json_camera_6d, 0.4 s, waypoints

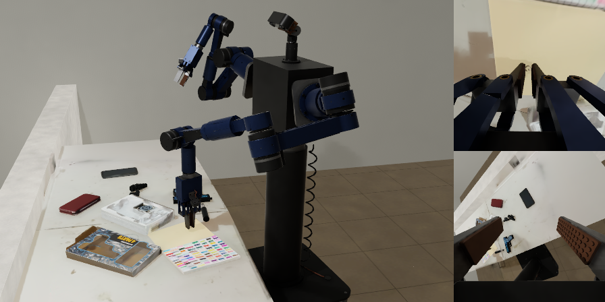R -220 -306 2206, -49 87 2, 20 8 98, 75. L -130 254 1706, -1 94 35, -81 20 -55, 10. Base. Head -8 55. Camera 853, 0 -94 -34
{"right": {"position": [-0.220, -0.306, 2.206], "rotation": [-0.851, -0.480, 0.212, 0.197, 0.083, 0.977], "gripper": 0.075}, "left": {"position": [-0.130, 0.254, 1.706], "rotation": [0.582, 0.286, -0.761, -0.813, 0.197, -0.548], "gripper": 0.010}, "base": [0.000, 0.000, 0.000], "head": [-0.137, 0.958]}

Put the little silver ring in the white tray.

{"right": {"position": [-0.220, -0.305, 2.206], "rotation": [-0.851, -0.480, 0.214, 0.199, 0.082, 0.976], "gripper": 0.075}, "left": {"position": [-0.201, 0.209, 1.714], "rotation": [0.469, 0.379, -0.798, -0.873, 0.062, -0.484], "gripper": 0.006}, "base": [0.000, 0.000, 0.003], "head": [-0.137, 0.956]}
